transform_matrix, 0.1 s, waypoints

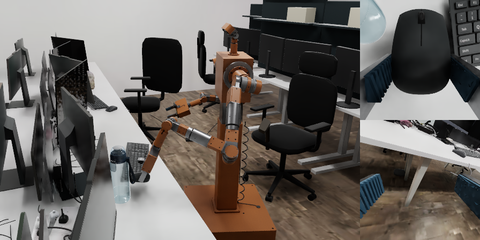R 390 -393 58, 93 0 -36, 12 -94 31, 88. L 524 558 67, 41 -6 -91, -14 -99 0, 60. Base. Camera 411 1973 867, -4 -94 -34, -100 5 0
right matrix: 0.335 0.125 0.934 0.390 0.339 -0.941 0.004 -0.393 0.879 0.315 -0.358 0.058; gripper: 0.088
left matrix: 0.902 -0.140 0.408 0.524 -0.127 -0.990 -0.058 0.558 0.412 0.001 -0.911 0.067; gripper: 0.060
base: 0.000 0.000 0.000

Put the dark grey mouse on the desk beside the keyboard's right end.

right matrix: 0.336 0.124 0.934 0.390 0.337 -0.942 0.004 -0.393 0.880 0.313 -0.358 0.058
left matrix: 0.903 -0.146 0.405 0.525 -0.132 -0.989 -0.062 0.546 0.410 0.002 -0.912 0.068; gripper: 0.041
base: 0.000 0.000 0.001
